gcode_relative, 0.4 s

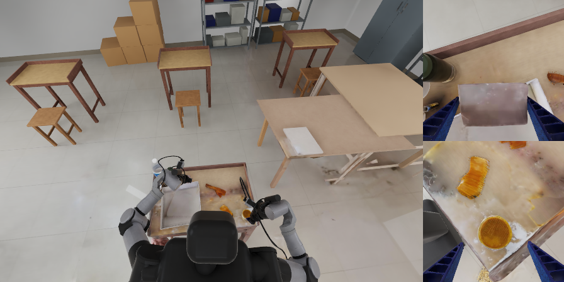R 319 -256 103, 25 40 -88, 85 -53 0, 87. L 539 187 138, 52 -11 -85, -20 -98 0, 90. Camera -55 -30 1303, 62 2 -78, 1 -100 -1

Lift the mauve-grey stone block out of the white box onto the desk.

T1 G91 G1 X0.0 Y0.0 Z0.0 A0.0 B0.0 C0.0 S86.3
T2 G91 G1 X41.1 Y-4.2 Z-36.3 A-0.3 B-0.3 C7.3 S49.5
